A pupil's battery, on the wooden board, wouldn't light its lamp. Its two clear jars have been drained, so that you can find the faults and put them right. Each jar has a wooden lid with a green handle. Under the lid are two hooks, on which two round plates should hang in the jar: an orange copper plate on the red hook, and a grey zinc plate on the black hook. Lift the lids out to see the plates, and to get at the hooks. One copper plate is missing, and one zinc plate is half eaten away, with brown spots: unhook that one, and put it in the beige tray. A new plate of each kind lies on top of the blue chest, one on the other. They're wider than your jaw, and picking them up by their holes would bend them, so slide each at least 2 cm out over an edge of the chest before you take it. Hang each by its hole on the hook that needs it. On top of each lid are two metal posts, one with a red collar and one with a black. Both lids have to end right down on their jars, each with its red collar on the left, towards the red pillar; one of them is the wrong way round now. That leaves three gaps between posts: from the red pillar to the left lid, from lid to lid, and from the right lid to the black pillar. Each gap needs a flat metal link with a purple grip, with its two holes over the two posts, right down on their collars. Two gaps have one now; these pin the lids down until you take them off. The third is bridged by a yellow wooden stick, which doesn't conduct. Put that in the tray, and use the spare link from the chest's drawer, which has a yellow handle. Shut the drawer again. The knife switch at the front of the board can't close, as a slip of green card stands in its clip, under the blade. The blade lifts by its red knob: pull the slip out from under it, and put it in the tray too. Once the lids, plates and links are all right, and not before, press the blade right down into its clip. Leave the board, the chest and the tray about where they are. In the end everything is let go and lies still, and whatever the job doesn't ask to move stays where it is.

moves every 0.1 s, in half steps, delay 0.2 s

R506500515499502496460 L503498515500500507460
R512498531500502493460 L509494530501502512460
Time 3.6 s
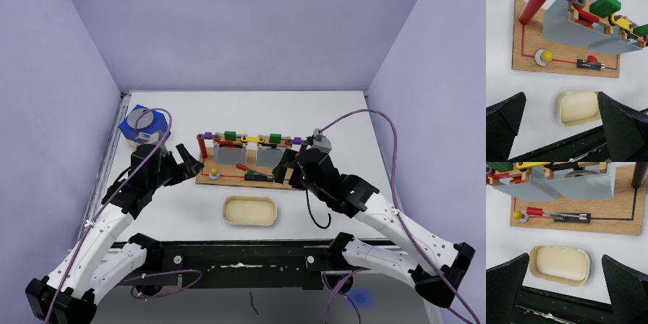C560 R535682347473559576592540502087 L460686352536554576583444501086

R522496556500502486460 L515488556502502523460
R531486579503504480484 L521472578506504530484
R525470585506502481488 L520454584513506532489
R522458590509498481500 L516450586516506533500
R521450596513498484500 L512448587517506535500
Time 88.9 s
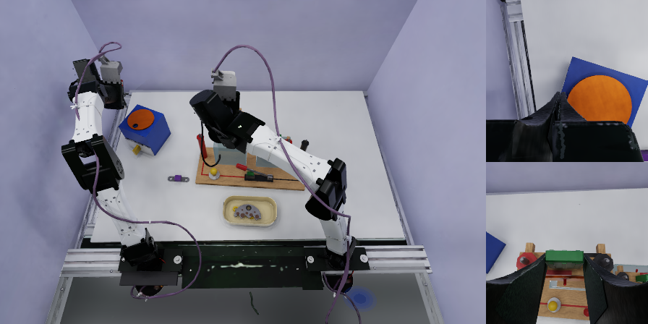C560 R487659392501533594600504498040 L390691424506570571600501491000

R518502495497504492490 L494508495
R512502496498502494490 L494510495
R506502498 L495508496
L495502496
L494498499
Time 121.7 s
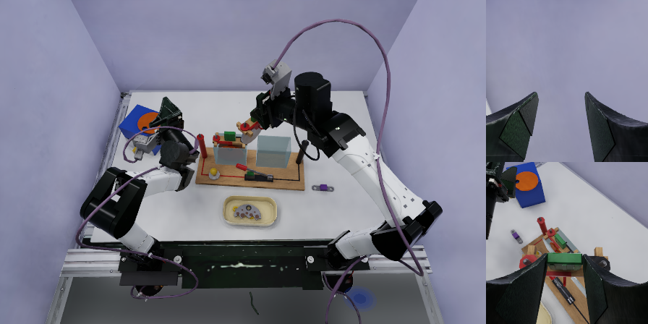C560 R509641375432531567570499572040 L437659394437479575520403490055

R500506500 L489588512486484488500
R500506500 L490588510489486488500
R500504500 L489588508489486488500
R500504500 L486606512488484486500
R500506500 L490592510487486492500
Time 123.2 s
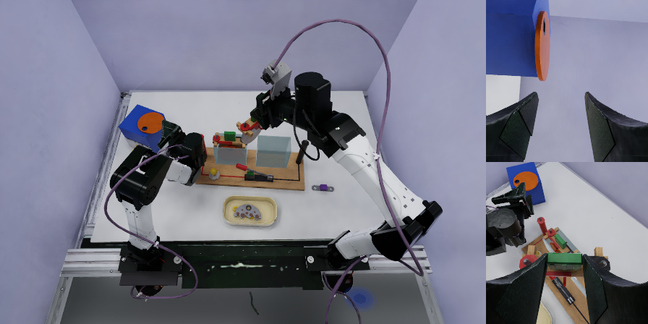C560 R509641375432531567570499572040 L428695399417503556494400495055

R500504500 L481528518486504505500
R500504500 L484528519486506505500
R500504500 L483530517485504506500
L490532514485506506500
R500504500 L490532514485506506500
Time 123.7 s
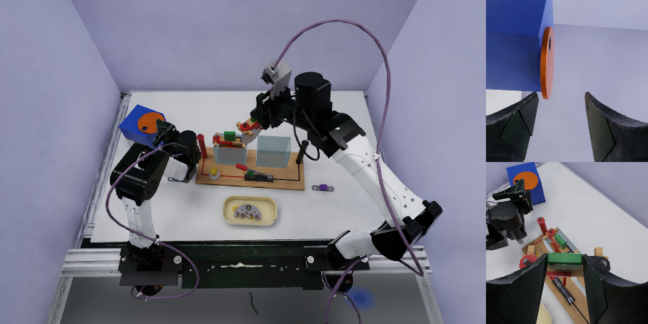C560 R509641375432531567570499572040 L422697402416503554493400495055

L490530514483506507500
L488530514483504507500
L489530512483504507500
L494530509483504507500
L499530506483504507500
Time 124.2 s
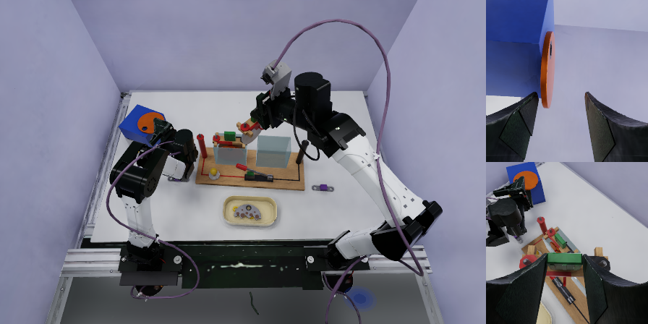C560 R509641375432532566570499572040 L419698404416504554493400495055

L501530504483504507500
L502528503483504507500
L502528503483504507500
L501526502486504508500
L498520501489502505500
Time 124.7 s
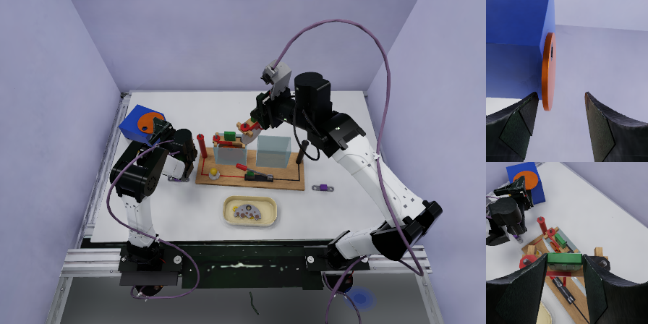C560 R509641375432532566570499572040 L419699405416504555493400496055

L499514498492502503500
L498506497
L499502496
L499502496
L499502496
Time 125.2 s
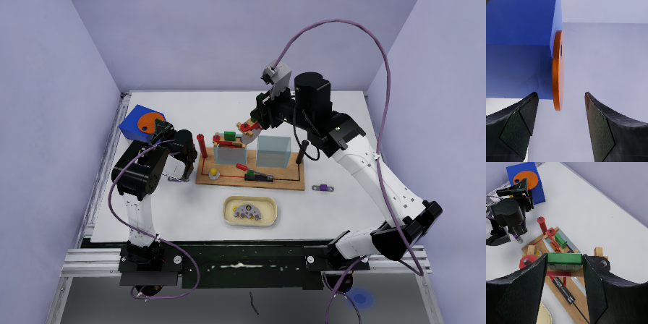C560 R509641375432532566570499572040 L419701406417505556496400502055

L498502494
L499500496
L499500496
L498498497
L498498497
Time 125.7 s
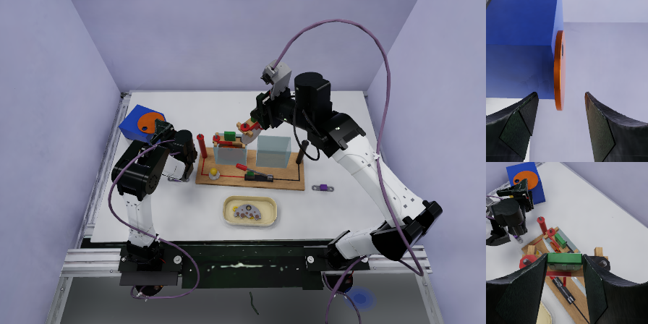C560 R509641375432532566570499572040 L419702405417505556496400503055

L499496498
L499494498
L500494500
L500494500
L500494500502498499460
L500494500502498499460
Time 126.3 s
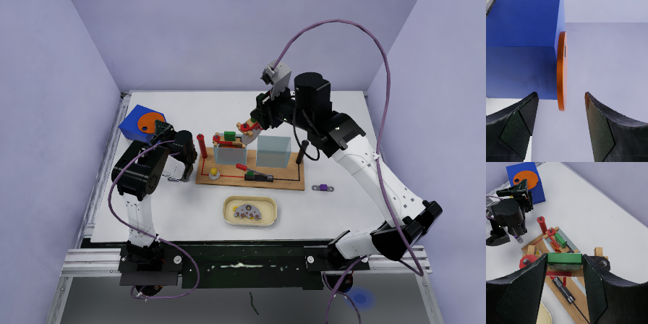C560 R509641375432532566570499572040 L419702405417505556496400503055

L500496500502500499460
L501496502501500502482
L501498502501500502488
L500502500498500501494
L501504502498500501494
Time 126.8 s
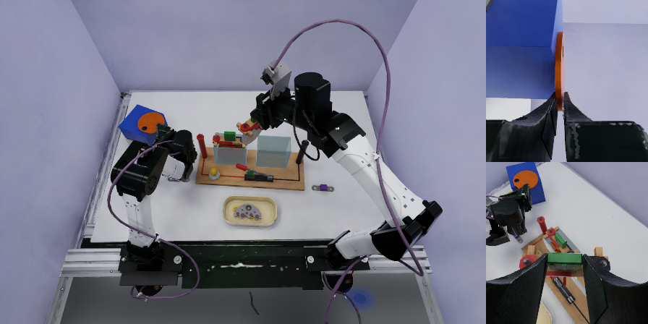C560 R509641375432532566570499572040 L419701405417505556495400502006

L501504502498500501495
L501488502
L500470500
L500446500
L501424502
L501420502
L502430506
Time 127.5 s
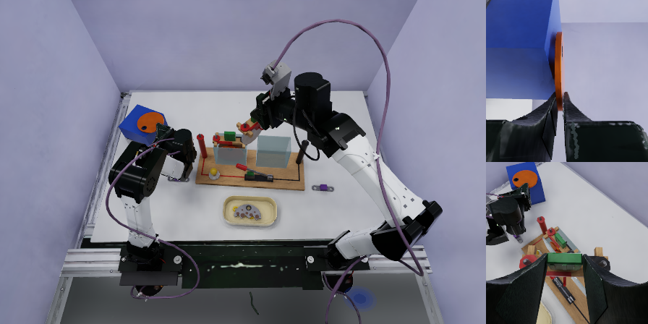C560 R509641375432532566570499572040 L419699405417505556497400505006

L503452508
L504470509
L503474508
L503470508508500497495
L504468509509500496495
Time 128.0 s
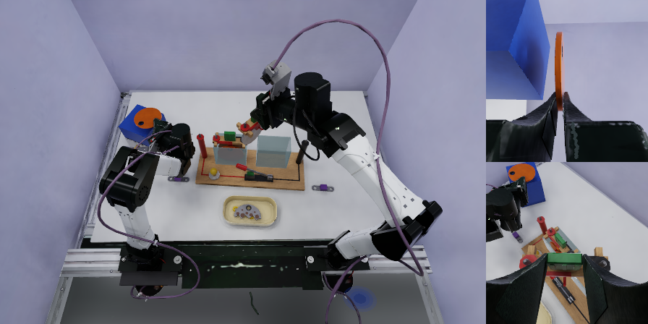C560 R509641375432532566570499572040 L419693404417506556497400506006

L504466509510500498495
L503466508512500496495
L501476504510500498495
L501486502508500497495
L501492502
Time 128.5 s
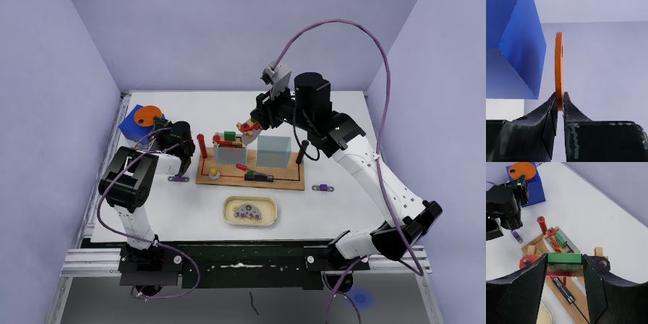C560 R509641375432532566570499572040 L419691405417506556497400505006

L500496500
hold
hold
hold
hold
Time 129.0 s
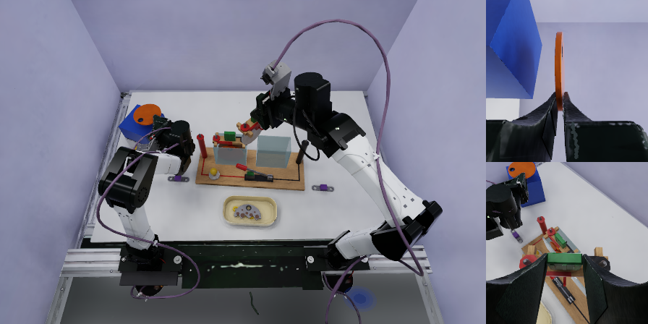C560 R509641375432532566570499572040 L419689405417505556496400503006

hold
L513496501495508503495
L524490503490514507495
L541480503480526514495
L551478503472536520495
L564484501464544525495
L569498498459548531495
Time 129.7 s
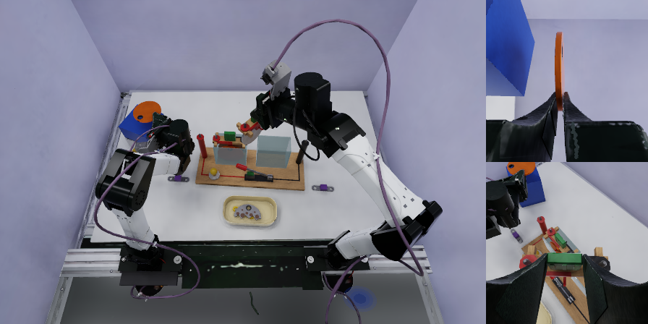C560 R509641375432532566570499572040 L421685405420504560497400502006

L570514492455548537495
L572526488453550541495
L572528484455550544495
L572526481458550544495
L572524477462550544495
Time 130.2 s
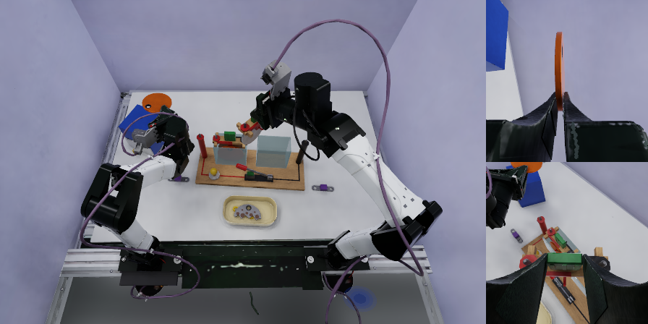C560 R509641375432532566570499572040 L432675405436503577512402513006

L572526474463550545495
L573528468467550547495
L572530467468550549494
L571530462472550551495
L569530459475550552494
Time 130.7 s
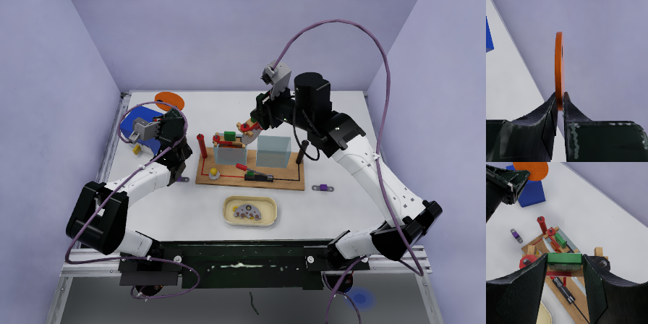C560 R509641375432532566570499572040 L443670400458503591535408519006

L567530456480550551495
L566530454481550550495
L566532451484550550495
L564534448485550552495
L564536445489550554495
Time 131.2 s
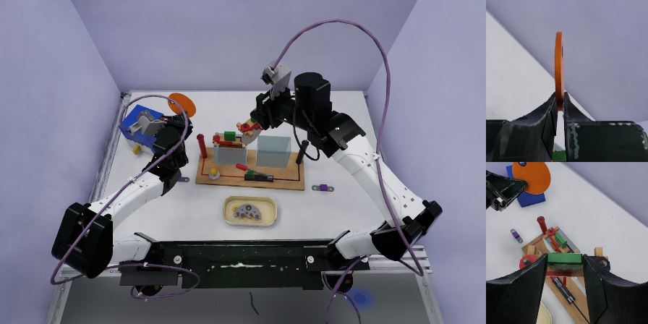C560 R509641375432532566570499572040 L453667392482502598560421512006

L560536443491550553495
L559536441495550552495
L558536440498550553495
L557536438500550552495
L556538437502550552495
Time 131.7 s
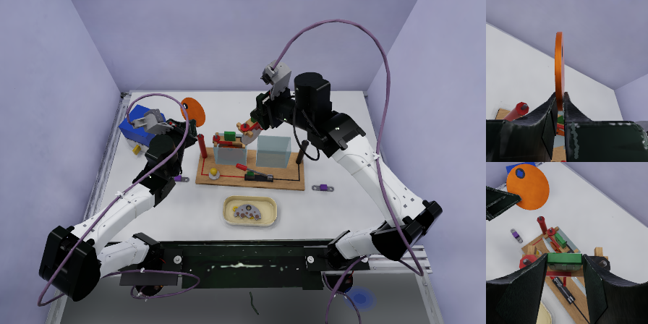C560 R509641375432532566570499572040 L461664382508501600578437494006

L553538436506548550495
L551540433508548550495
L548540432510548549495
L546540433512548548495
L543540433516548547495
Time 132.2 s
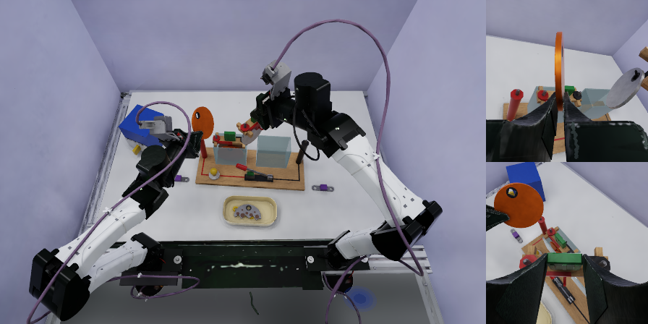C560 R509641375432532566570499572040 L469663370533499594586458470006

L544542430518548546495
L547544428519548545495
L552542424520546542495
L564538428515538536495
L575538433511530529495
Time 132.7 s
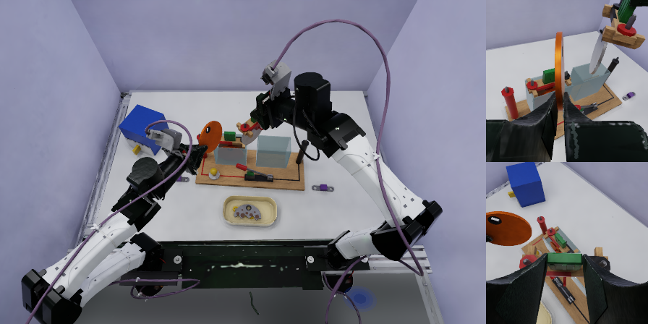C560 R509641375432532566570499572040 L474662357556497583581482445006

L571538448506520525495
L567534463502506520495
L564530477499494516495
L573520478498490511495
L551506493502488506495
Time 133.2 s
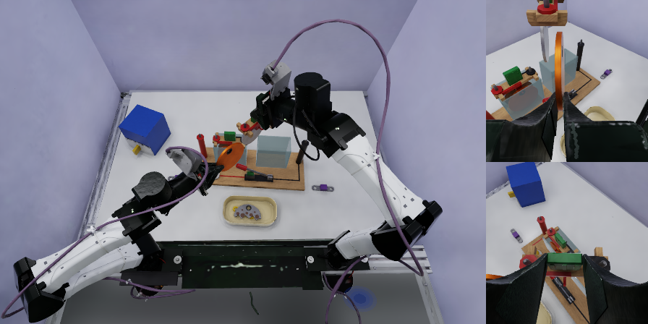C560 R509641375432532566570499572040 L488664341573498568568495427006

L552480512506488501495
L560466524508490494495
L559458522509494491495
L569460535508502490495
L567474551505506494495
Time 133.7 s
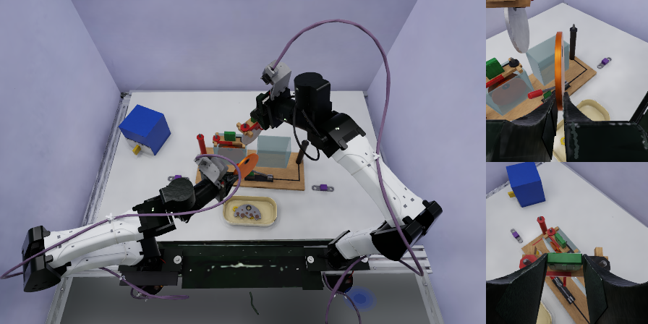C560 R509641375432532566570499572040 L499669338572507569570498428006

L570470558507508493495
L571468560509512491495
L567470546509516491495
L560472536509516491495
L548472527509514491495
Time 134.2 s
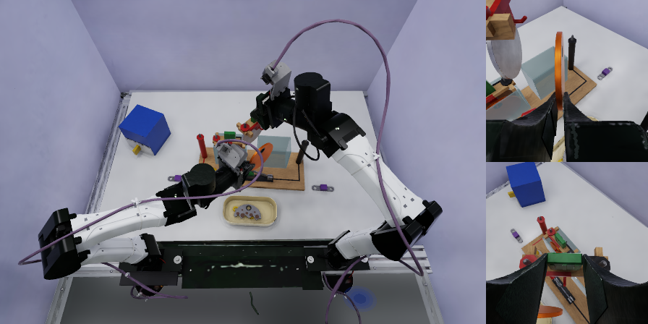C560 R509641375432532566570499572040 L510669347572509569569498428006

L537474525507512493495
L526478526508508494495
L520482528508504494495
L517484527507504495495
L518486519508504497495
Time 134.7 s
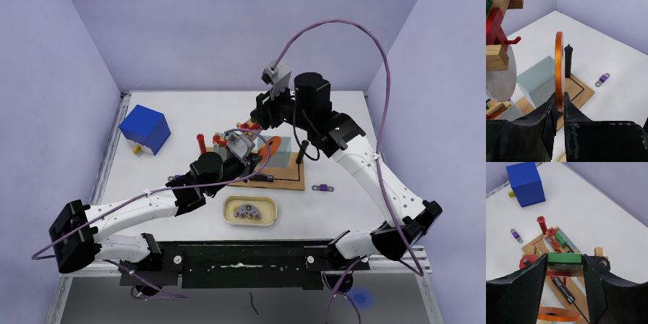C560 R509641375432532566570499572040 L515667352575508566566497425006

L514486520508502497495
L509486520508502497495
L506490523508500497495
L506490523508500497495
L511490516508502497495
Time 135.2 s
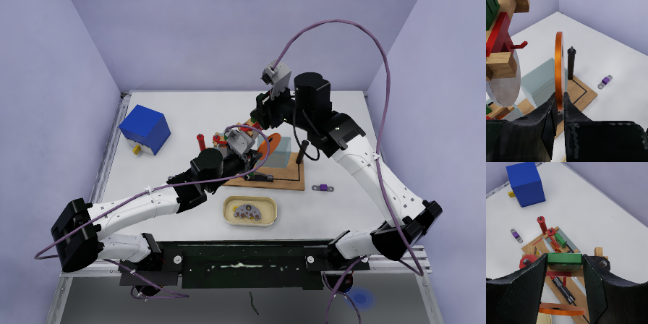C560 R509641375432532566570499572040 L515667355574508567567497426006

L514490510508502497495
L514490510507504495495
L514488510507504495495
L514490510505504497495
L513490508506502498495
L508490504
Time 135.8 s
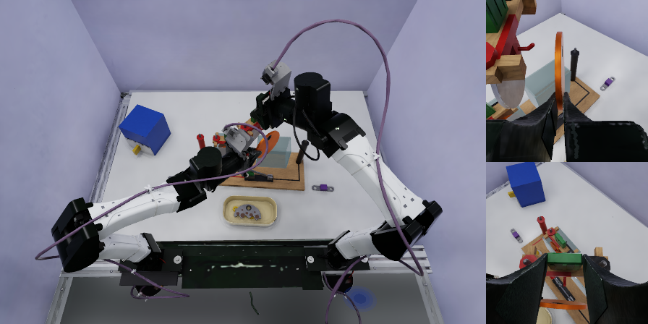C560 R509641375432532566570499572040 L514667356574507567567497426006

L504488502
L502490499
L502494499
hold
hold
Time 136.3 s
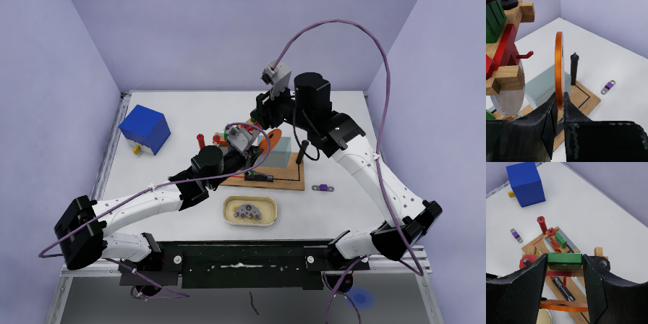C560 R509641375432532566570499572040 L516666357574504567567498426006

L499506498
L499504498
L499506498
L499506498
L499504498
L500506500
L498504501
L493506507
L488504514498496501495
L482506520498494501495
L478506525498492501495
L480506524498492501495
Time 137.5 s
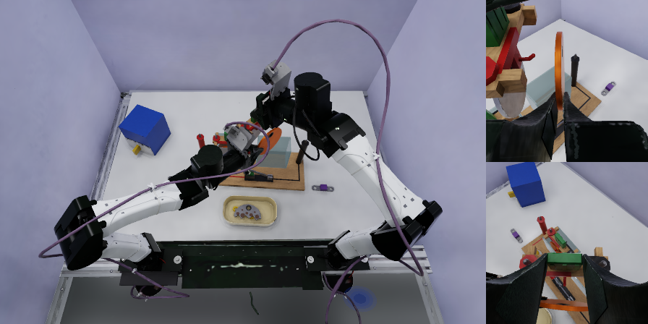C560 R509642375432532566570499572040 L515665358574504567567498426006

L484506519498494501495
L486508515
L486508515498496501495
L488510514497496502495
L488512511
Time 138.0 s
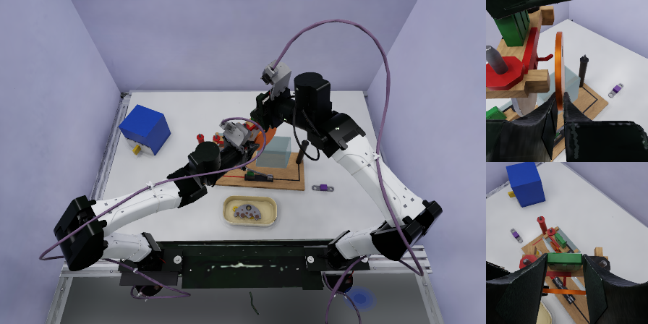C560 R509642375432532566570499572040 L512665362571504570570498429006

L488516511497496502495
L486520512495494503495
L485522510495494503495
L484524511495492503495
L484524511495494503495
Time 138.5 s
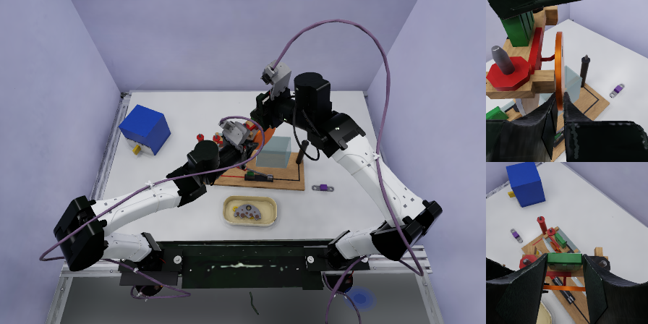C560 R509641375432532566570499572040 L512665362571504570570498429006

L484524511495494503495
L485524510495494503495
L485524510495494503495
L485524510495494503495
L485522510495494503495
L487522509495494503495
L492516503
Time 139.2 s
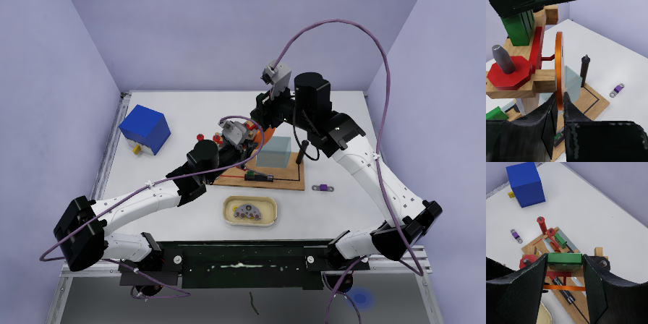C560 R509641375432532567570499572040 L511666363571504570570498429006

L502510496
L506508491
L507502493
L507502493
L504502495
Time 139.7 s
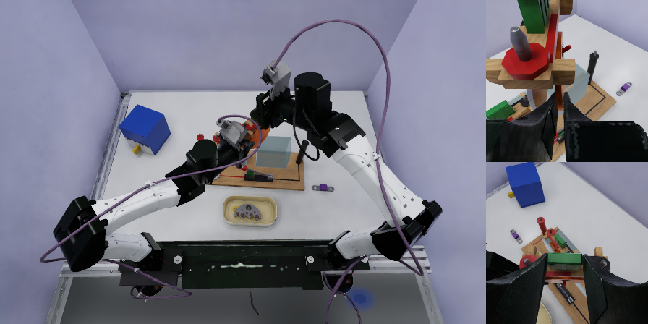C560 R509641375432532567570499572040 L509668365568506573573498431006

L503500498
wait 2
L502500499501500502517
L502500499501500502517
L502500499500500500515
R498494501
R498490504
R498490504
R498490504 L491500487
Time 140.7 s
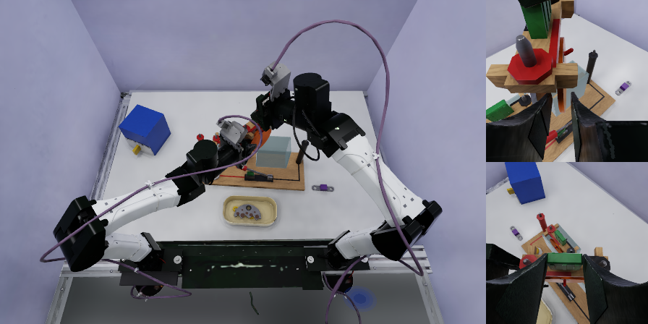C560 R510643375433534566570499572040 L509668364569506572573498431021

R498490504 L479500473
R497490502 L460500457
R497490502 L443502447
R498490504 L425510460496496505500
R498492504 L413526473490494510500
R500492503 L423538488488494514500
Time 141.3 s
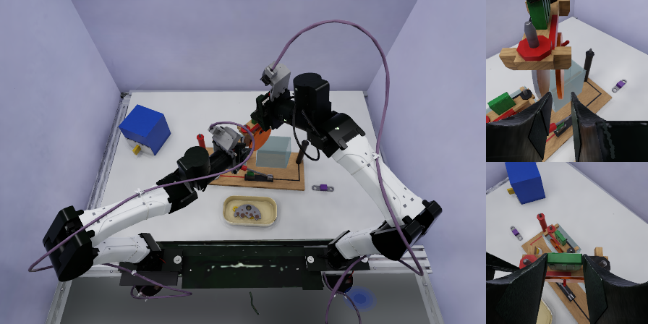C560 R510643375433534566570499572040 L504665358569503572572498431021

R498494501 L418552499483494517500
L420560497479496519500
L414566496478498520500
L433558491480502517500
L436556489480504517500
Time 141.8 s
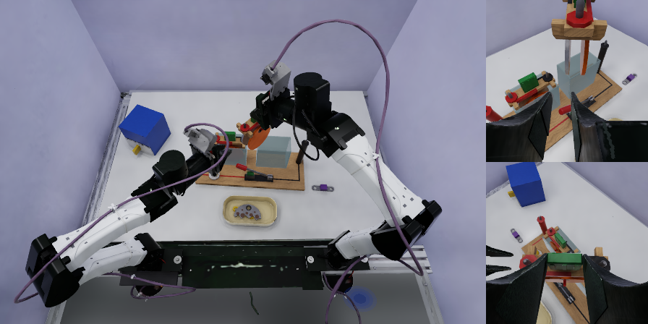C560 R509642375432532566570499572040 L488665358564506577577498436021

L433560488478504518500
L420564490477502519500
L435558487480504517500
L440556484479506515522
L440558484477508516522
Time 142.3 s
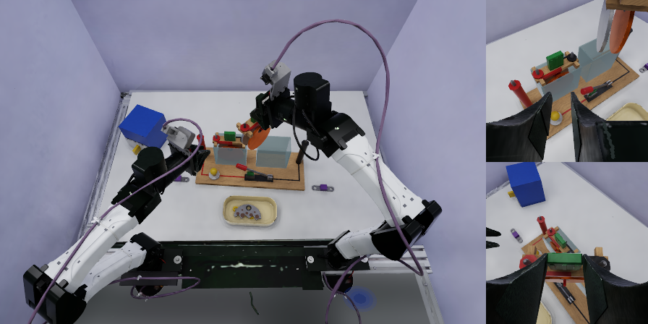C560 R509642375432532566570499572040 L472669359558514580581497442021

L424560485477506516516
L438550485480506514500
R506502501500504500490 L445544480481510511500
R509506506500510500490 L446542479481512511500
R513508508500514500490 L431538482481510511500
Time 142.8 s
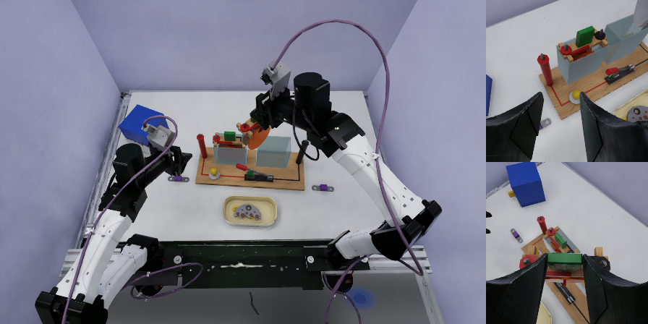C560 R509642375432532566570499572040 L456675360552524582585497447043

R513508508500514500490 L444526483486510508500
R519510509500520500490 L451518483486514508500
R524510513501526502490 L451516486487514506500
R529510517502532503490 L438514488486512508500
R528504512504530502490 L449512487489510505500
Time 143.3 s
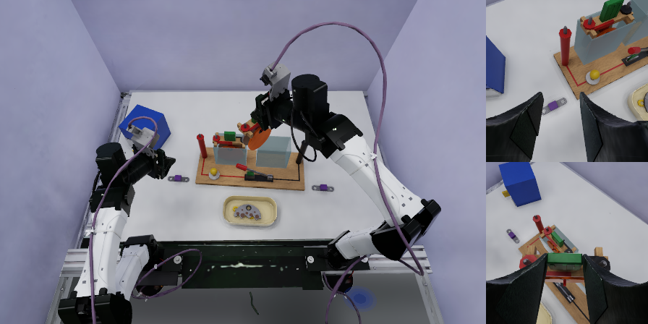C560 R510644377436533569573499568040 L442680360548534581587497450043

R534496513505532504490 L454514483489512505500
R537490511508534504490 L451514483489512505500
R541492513508536504490 L438514485486510505500
R539490510506532505490 L449506487491508504500
R539490510506534505490 L455512488490510502500
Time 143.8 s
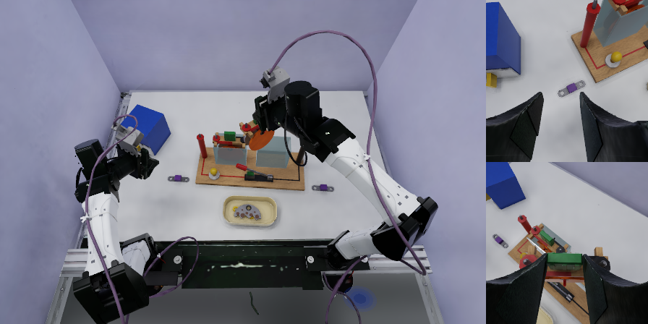C560 R513649379448535578582498556040 L426684360543543580588499453043

R540490511506536505490 L454514486488510501500
R541494513508538504490 L438508488491508501500
R539494510507532503490 L450502491493508500500
R542496512507534503490 L458512495492508499500
R542498512505536504490 L461518503492508499500
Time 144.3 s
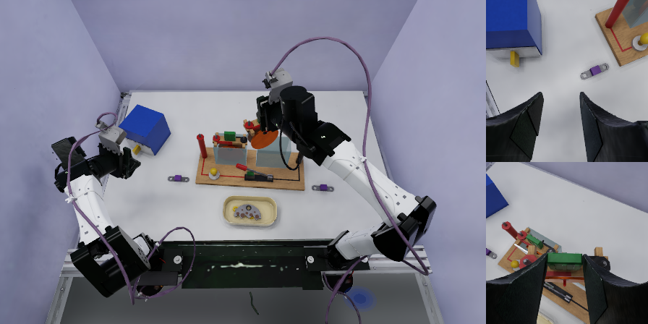C560 R516651382461534585590498543040 L411689361537552577590500457043

R544502513505540504490 L448522512492504499500
R537500511504534502490 L458516510493502497500
R538506512503534500490 L466524521494502499500
R540512516503536500490 L470530533494502502500
R541520517502540499490 L461542549493500505500
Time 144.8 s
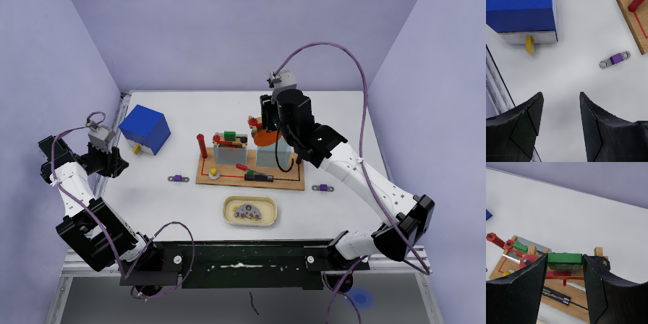C560 R520651384474532591596498528040 L400694364536557574590499457043

R535522515500534497490 L465532541493498505500
R535526515499534498490 L476532549496498505500
R534524513499534498490 L483530556498496504500
R536524514499536498490 L483540570498496504500
R534522510499530496490 L486534556
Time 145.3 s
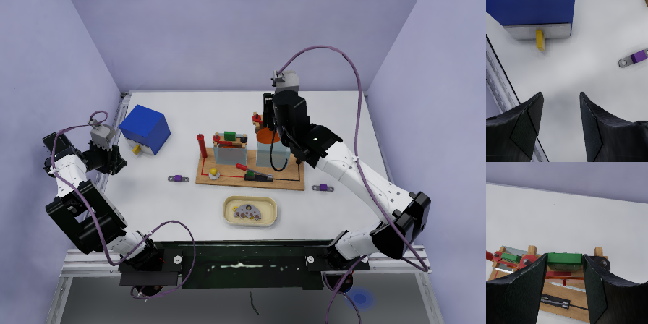C560 R524653386488530595599499513040 L394703371534561571590500457043

R530518508499526496490 L484536560497494502500
R529512504499524496490 L483532563498494501500
R527510503500522497490 L486540574500494503500
R524510503499518496490 L494548568
R520508501499514496490 L500544556
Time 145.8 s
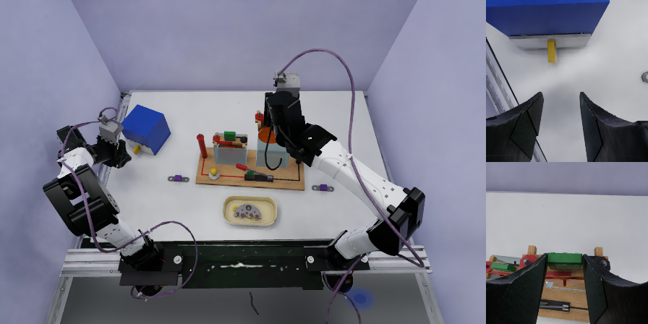C560 R527655388498530595600500502040 L392713382531564570591501458043

R519506499499512496490 L503532547
R519506499499512496490 L504520537
R519506499499512496490 L503518529
R516506499499510496490 L505518521
R512506499498506494490 L507520517
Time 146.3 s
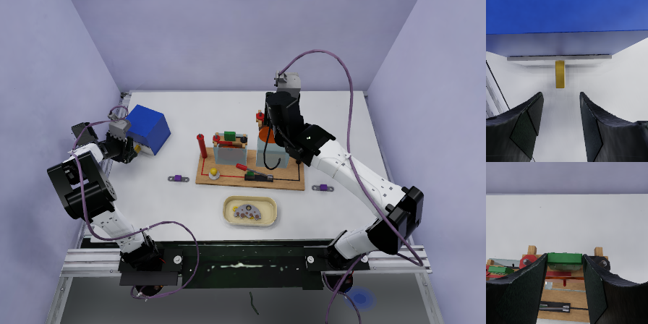C560 R528655388501530595600500498040 L393721391529565570591502460043

R508508497497504495490 L508518514
R503508498 L507514510497500495500
R502506496 L509514509497500495500
R500506497 L509516509497500495500
R500502497 L508516511
